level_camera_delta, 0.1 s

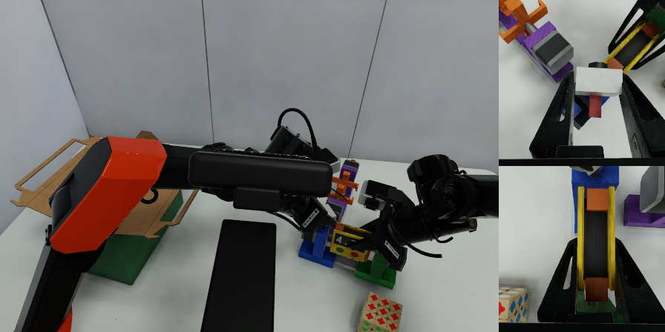R 208 506 402, -63 71 30, 40 -2 91, 24. L 138 463 428, 73 65 22, 35 -8 -93, 34. Camera 593, 0 63 78, 100 0 0

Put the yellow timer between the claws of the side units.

R505502498500499500489 L506500496500501499466
